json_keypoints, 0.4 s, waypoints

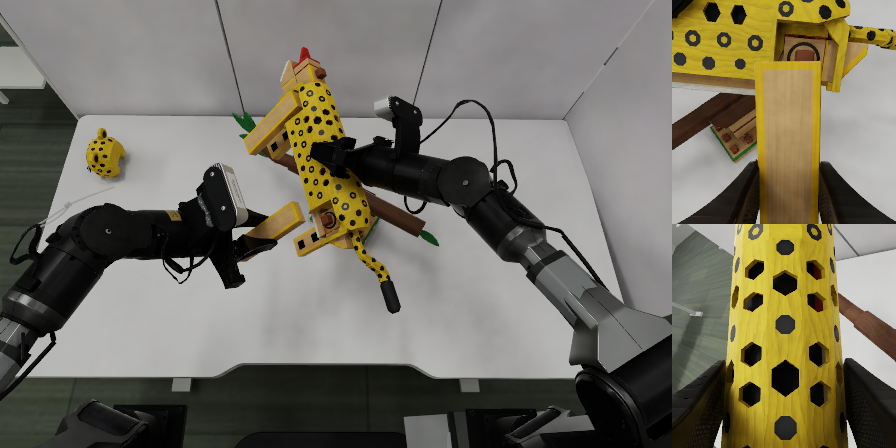R 382 -2 308, 50 75 -43, 32 -63 -71, 62. L 259 96 289, 33 -68 -66, -92 -37 -8, 31. Camera 4 -2 856, 43 -1 -90, 2 -100 2
{"right": {"points": [321.2, -91.6, 360.0, 368.4, 23.9, 336.9, 395.2, -28.1, 278.7]}, "left": {"points": [219.6, 177.8, 368.0, 235.7, 86.8, 287.2, 282.8, 105.8, 291.3]}}

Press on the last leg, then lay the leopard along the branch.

{"right": {"points": [321.3, -92.2, 360.3, 374.3, 10.9, 323.1, 387.7, -14.9, 293.7]}, "left": {"points": [219.8, 159.4, 366.7, 249.9, 71.4, 290.2, 268.6, 78.3, 292.2]}}
